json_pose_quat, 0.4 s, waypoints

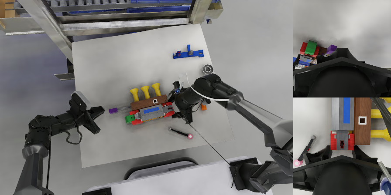R 298 -55 25, -5 35 -93, 100 6 -3, 50. L 338 226 48, 29 -66 -70, 83 53 -15, 0. Camera 161 84 750, 27 -6 -96, -19 -98 1
{"right": {"position": [0.298, -0.055, 0.025], "rotation": [0.142, -0.676, -0.715, -0.113], "gripper": 0.050}, "left": {"position": [0.338, 0.226, 0.048], "rotation": [0.304, 0.418, 0.820, -0.245], "gripper": 0.000}}

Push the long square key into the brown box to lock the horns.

{"right": {"position": [0.299, -0.057, 0.025], "rotation": [0.140, -0.676, -0.715, -0.112], "gripper": 0.008}, "left": {"position": [0.332, 0.226, 0.031], "rotation": [0.285, 0.415, 0.825, -0.256]}}
